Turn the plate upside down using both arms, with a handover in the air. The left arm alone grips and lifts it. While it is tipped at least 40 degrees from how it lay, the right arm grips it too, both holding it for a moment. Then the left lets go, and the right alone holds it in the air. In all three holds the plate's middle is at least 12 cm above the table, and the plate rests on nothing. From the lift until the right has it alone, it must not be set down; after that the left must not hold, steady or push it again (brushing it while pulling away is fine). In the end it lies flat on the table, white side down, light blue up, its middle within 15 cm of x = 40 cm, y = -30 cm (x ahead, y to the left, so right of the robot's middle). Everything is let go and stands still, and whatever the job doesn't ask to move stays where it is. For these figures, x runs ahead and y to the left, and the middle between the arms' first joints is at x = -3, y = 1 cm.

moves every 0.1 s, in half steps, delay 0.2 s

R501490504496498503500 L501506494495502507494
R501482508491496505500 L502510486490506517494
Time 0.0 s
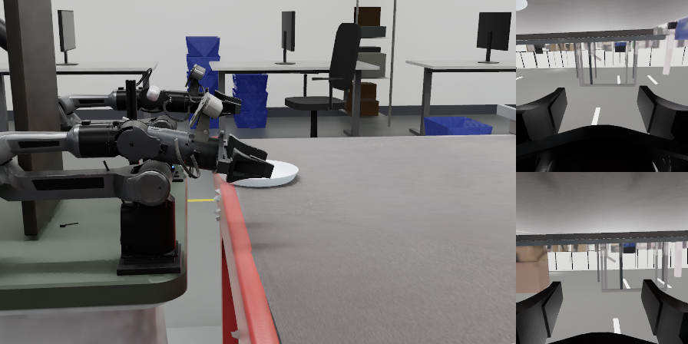C514 R507564518598520507493497600086 L491560663600507502498494600086

R506462515485490508500 L504520472480510532484
R509438521479486509500 L503518462469514540486
R516414530472480511494 L500518452464516546482
R521406537468474514494 L499522449464516548488
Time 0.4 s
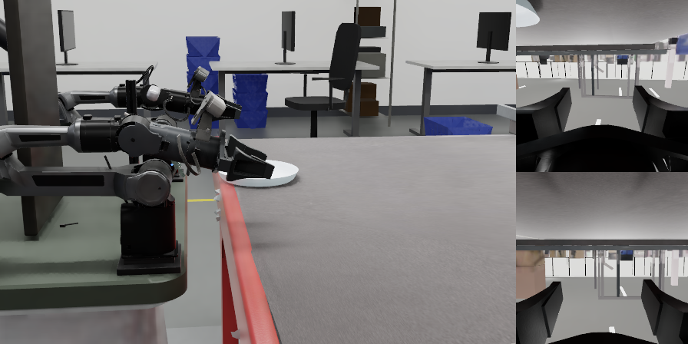C514 R507564519596526509490501600086 L491565661598519499502499600072

R527406544464470513493 L497526449465514552484
R530410546464468513500 L497528449465512552489
R534416549464466511495 L494528451465508554486
R536420551466464512500 L494528451465508554490
